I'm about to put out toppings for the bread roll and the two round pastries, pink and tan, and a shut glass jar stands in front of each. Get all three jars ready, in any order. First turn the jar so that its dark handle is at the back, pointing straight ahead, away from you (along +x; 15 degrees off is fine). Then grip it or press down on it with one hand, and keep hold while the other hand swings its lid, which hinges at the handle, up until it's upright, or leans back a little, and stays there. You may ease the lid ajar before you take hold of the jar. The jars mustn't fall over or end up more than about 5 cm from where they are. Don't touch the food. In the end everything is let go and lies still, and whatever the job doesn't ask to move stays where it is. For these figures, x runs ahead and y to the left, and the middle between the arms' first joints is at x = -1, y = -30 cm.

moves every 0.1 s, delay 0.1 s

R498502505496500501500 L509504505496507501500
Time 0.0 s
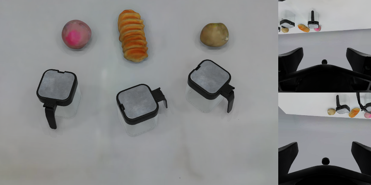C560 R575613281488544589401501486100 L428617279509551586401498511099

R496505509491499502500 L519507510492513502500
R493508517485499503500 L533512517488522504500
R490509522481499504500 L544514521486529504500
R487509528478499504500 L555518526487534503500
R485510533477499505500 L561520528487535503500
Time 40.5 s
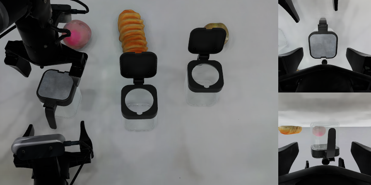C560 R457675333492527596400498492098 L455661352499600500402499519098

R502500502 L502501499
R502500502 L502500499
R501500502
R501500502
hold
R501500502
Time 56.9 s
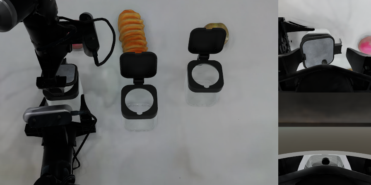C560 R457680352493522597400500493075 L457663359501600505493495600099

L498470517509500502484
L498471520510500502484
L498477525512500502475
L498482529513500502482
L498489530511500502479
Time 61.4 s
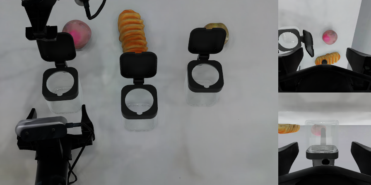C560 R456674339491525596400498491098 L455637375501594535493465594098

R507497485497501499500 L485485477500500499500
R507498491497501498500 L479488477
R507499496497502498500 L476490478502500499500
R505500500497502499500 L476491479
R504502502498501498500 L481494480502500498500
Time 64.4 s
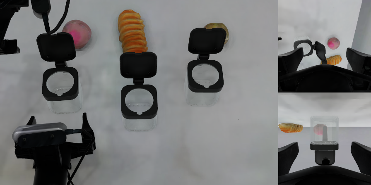C560 R458672336492529595400499492098 L442631362501593537493463593098

done
